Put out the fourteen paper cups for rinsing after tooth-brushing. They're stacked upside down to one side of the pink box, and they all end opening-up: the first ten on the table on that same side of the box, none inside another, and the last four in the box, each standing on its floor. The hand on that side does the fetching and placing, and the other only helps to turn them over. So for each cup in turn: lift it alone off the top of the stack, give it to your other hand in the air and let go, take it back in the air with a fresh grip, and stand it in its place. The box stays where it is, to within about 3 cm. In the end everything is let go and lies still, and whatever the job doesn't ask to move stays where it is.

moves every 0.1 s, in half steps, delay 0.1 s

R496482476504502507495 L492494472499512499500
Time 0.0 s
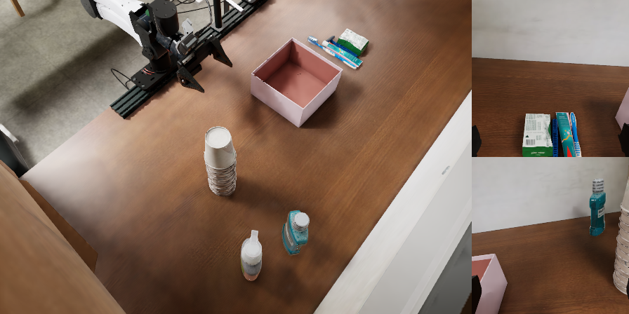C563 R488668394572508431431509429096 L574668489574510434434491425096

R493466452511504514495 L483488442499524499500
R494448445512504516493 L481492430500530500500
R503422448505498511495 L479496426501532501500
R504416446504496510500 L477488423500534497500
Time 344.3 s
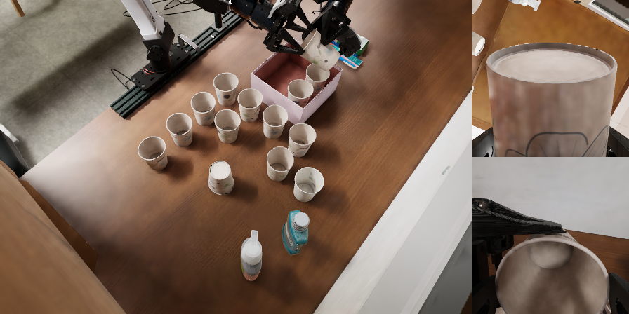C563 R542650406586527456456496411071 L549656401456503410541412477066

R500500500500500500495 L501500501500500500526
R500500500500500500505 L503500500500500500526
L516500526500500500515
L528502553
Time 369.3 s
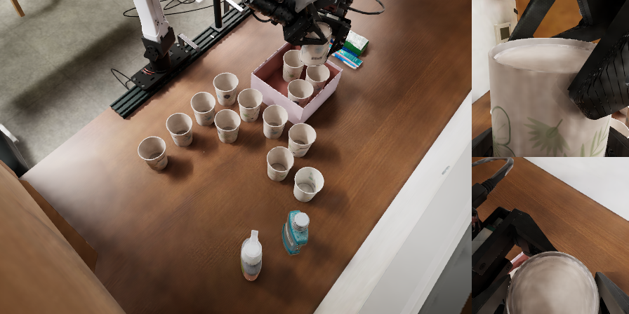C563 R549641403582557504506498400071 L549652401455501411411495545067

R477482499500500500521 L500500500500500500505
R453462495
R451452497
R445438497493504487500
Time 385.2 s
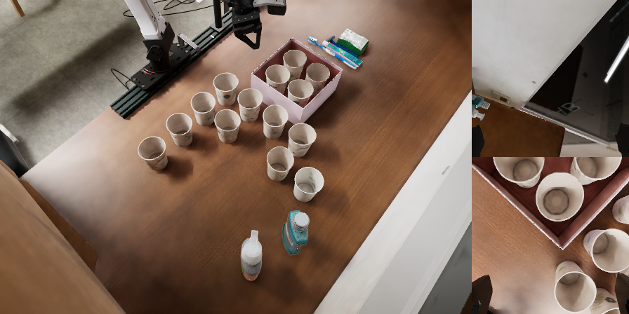C563 R513661423531595496505494400081 L623646462523502403547412509091

R491488503
R491488503
R493490501
R497492500
hold
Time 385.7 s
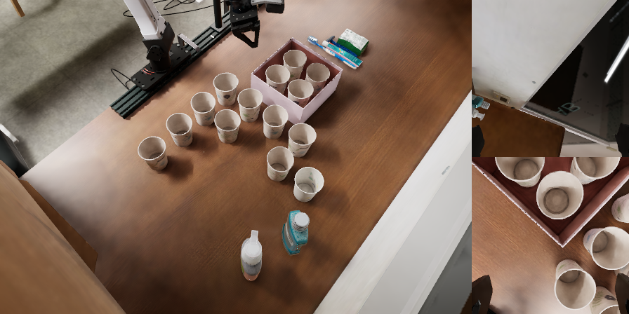C563 R512660423532594496505494400081 L623646462523502403547412509091

hold
hold
hold
hold
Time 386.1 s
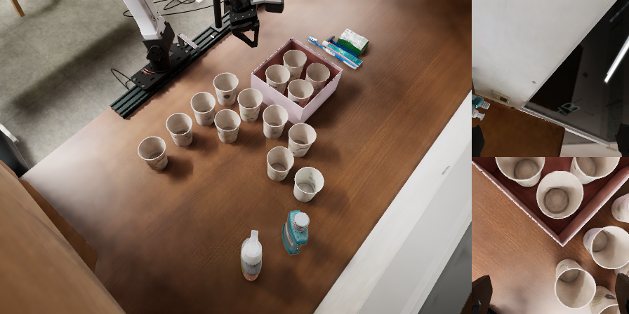C563 R512660423532595496505494400081 L623646462523502403547412509091

hold
hold
hold
hold
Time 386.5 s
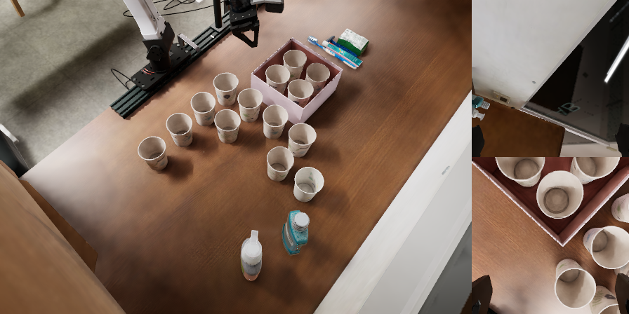C563 R512660423532595496505494400081 L623646462523502403547412509091

hold
hold
hold
hold
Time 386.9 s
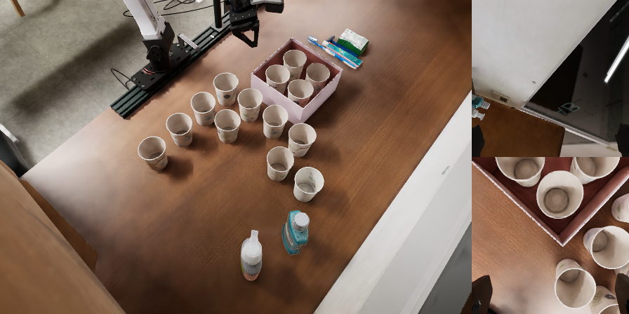C563 R512660423532595496505494400081 L623646462523502403547412509091

done
